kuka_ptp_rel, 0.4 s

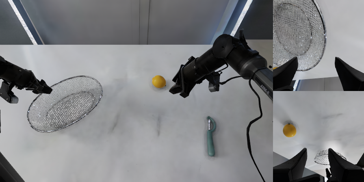R joints 17 104 -87 28 66 115, 370 -97 188, 9 46 -88, -95 31 6, 46. L joints 25 118 -90 -29 65 -110, 416 413 112, 24 -32 -92, 57 81 -13, 80. Camera -22 32 714, 57 1 -82, 1 -100 0

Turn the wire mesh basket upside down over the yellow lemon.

R: PTP_REL {A1 1.85, A2 1.68, A3 -1.81, A4 0.22, A5 0.45, A6 -0.53}
R: GRIP(46.1)
L: PTP_REL {A1 1.57, A2 1.23, A3 -0.45, A4 -0.16, A5 -0.26, A6 1.89}
L: GRIP(80.4)
